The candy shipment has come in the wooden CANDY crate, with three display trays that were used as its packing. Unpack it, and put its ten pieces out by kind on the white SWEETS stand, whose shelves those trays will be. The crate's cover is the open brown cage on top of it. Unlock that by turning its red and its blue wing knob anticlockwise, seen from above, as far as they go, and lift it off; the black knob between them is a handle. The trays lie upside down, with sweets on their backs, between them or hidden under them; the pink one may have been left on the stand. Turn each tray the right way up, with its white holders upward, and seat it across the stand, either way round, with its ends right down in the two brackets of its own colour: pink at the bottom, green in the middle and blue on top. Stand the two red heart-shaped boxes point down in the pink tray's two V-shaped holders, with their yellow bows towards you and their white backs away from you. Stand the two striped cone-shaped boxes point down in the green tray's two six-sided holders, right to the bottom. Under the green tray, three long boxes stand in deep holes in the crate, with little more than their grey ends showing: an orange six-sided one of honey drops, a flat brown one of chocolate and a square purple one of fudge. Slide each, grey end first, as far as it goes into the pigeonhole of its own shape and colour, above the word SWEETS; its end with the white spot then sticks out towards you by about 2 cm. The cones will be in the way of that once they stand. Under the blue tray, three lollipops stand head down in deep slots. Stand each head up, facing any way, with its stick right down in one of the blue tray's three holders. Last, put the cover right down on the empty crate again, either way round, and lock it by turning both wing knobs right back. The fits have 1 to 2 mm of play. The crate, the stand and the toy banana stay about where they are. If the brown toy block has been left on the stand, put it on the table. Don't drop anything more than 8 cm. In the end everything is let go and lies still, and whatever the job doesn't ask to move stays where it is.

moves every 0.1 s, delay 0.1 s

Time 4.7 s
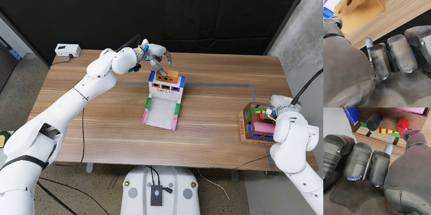C563 R609660326522598498431514429026e614624212 L505653379525597494523500597053e414612279

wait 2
R499506501 L501508500
R499511503500499500500 L502517500
R500514503 L503524499
R501514503500499500500e501498498 L503527498498501500500
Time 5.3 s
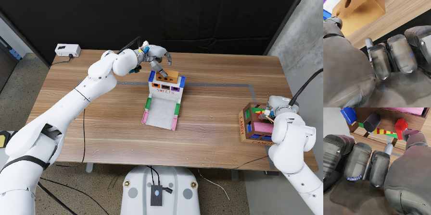C563 R609663327522598498432514428026e614625211 L505657379525597495523499597053e415613278

R501517501e502497497 L503520498
R504518499 L502514498
R503516498 L502507499500500500492
R502513498 L501505498500500500492
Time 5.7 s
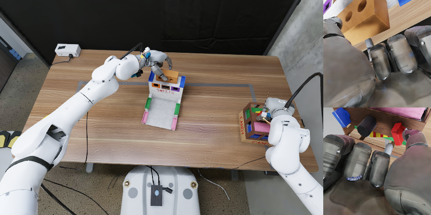C563 R609668327522598499432514428026e614625211 L506663379525597494524500597048e416614278

R501507499499500499493 L500502499499500500475
R501504499499500499493 L500502499499500500477
R502501500500500500480 L500501499500500500489
R502500500500500500482 L499501499500500500489
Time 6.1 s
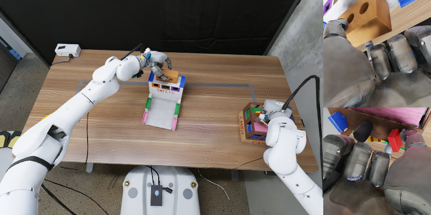C563 R609670327522598498433514427010e613626210 L506663379525597494524500597035e417614278

R502501500500500500493 L499501499500500500489
R502501500500500500494 L498501500
R501501500500500500494 L499492500
R501502500 L499482500
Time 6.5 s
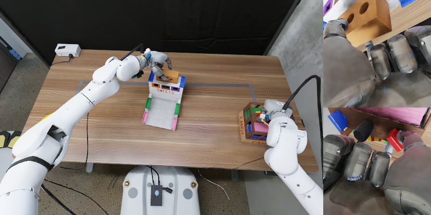C563 R609670327522598498433514427010e613626209 L506663378525597493524500597035e416614278

R501502500500496500494 L497466501500499499490
R500502499500491500494 L495454502
R501501498500487500494 L486443502501497500490
R502501498500485500494 L478437502501495500490
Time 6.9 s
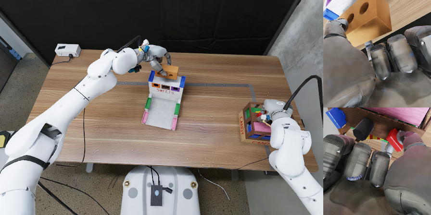C563 R609670328522598501442514420009e614625205 L504649378525596492522502598035e412611278

R502501497500485500494 L459464501502491500490
R502501497500486500494 L443496499502488500490
R502502498500486500494 L434530493500487501490
R502502498500486500494 L434541491499487501490
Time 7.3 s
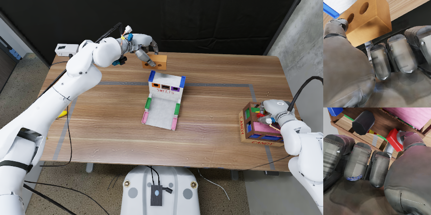C563 R609670327522597506461514409009e615622198 L485641378527596499507499600035e401609272

R502501498500486500494 L436544489498488501490
R502501498500486500494 L436543489498488501490
R502502498499486500494 L439546489499489501490
R502502498499486500494 L443551488499489501490
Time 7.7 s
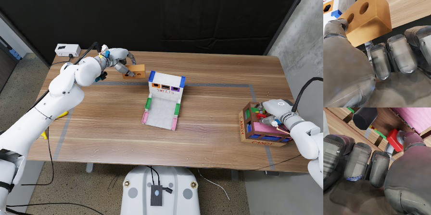C563 R609670327520597511481515403009e617618196 L461656377526596504491499600035e391614260

R502502498499486500494 L456562488498492501490
R502502498499485500494 L466568489498494501490
R502502499499486500494 L476570491498495500490
R502502499499488500494 L482569493498496500490
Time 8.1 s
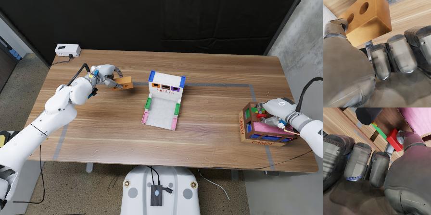C563 R609670327517598514502514401009e619614199 L446679374525597506481499598035e388619252

R502502499500489499494 L493557495
R502502499500490499494 L500545497
R501502499499494499520 L503527500
R501502500499498499520 L503518500
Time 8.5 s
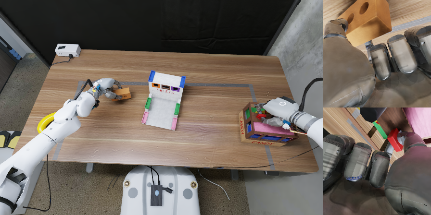C563 R609670327515597517515514402011e620611202 L444698373525597505479501598035e391625251

R500501500500500500512e498507501 L503508501501500500521
Re497509500 L502503500501500500521
L502500500500500500511
L502499500
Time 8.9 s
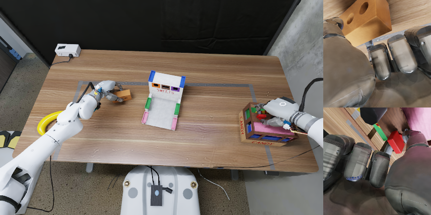C563 R610671327515597516514514402023e620612203 L444700373525597505479500598049e393626251

L502498501
L502498501
L502498501
L502499501
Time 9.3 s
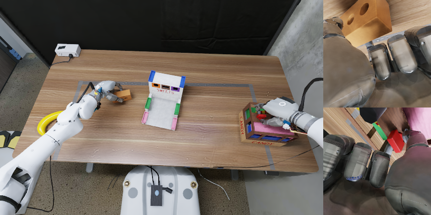C563 R609671327515597516515514402023e620612203 L444700373525597505479500598049e393626251

hold
hold
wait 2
R500491499 L498491500
R499481498 L497482499
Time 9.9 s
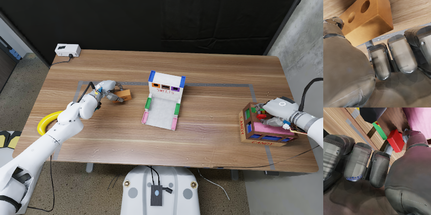C563 R609670326515597516515514402023e620612202 L445700372525597504480501598049e392625251

R505471504501506498500 L495467501
R512468508501512497500 L493459500
R520469511502518496500 L494463501
R526472512502523495500 L495472501
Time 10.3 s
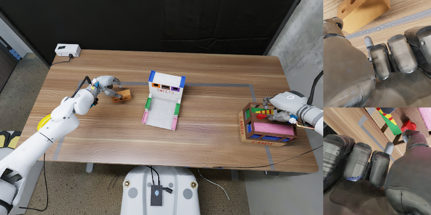C563 R615658329522596514499515401023e620612201 L444686373525597505479500598049e389622250

R527481506503524494500 L497487500
R526488503503523494500 L498494500
R525503495502523495500 L498499500
R524513491502523495500e495513500
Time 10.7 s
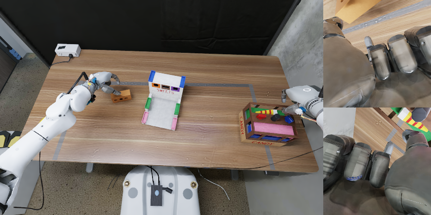C563 R628652331535593507465520408023e619615200 L443683373525597505480500598049e387620250

R520521486501521495500e494515500
R517524485501520496500
R511520486501515497500
R506517488501511498500
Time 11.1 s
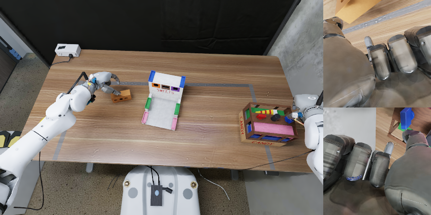C563 R637660324542591498442525422023e617619200 L443683373525597505479500598049e387620250

R503509493500506499500
R499504498
hold
hold
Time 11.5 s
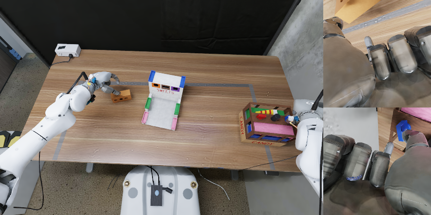C563 R637662323543590496438526426023e616620200 L443683373525597505479500598049e387620250

hold
hold
R501507501500499500500
R502513502
R504520500500499500500
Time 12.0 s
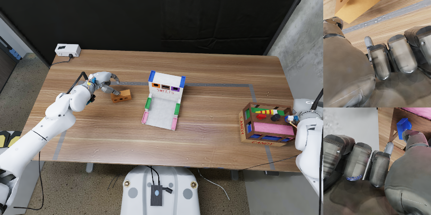C563 R638664323543590497439526425023e616620200 L443683373525597505479500598049e387620250

R505521499
R504517498
R503513497
R502507499499500501493
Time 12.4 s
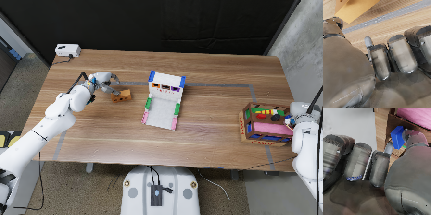C563 R639669323543590497440527425023e615622200 L443683373525597505479500598049e387620250

R501504499500500500493
R501501499500500500480
R501501499500500500483
R501501499500500500492
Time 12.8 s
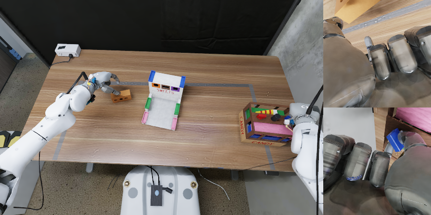C563 R639670323543590497440526425011e615622199 L443683373525597505479500598049e387620250

R501501499500500500492
R500502499500500500492
R500503500
R500503500500496500492
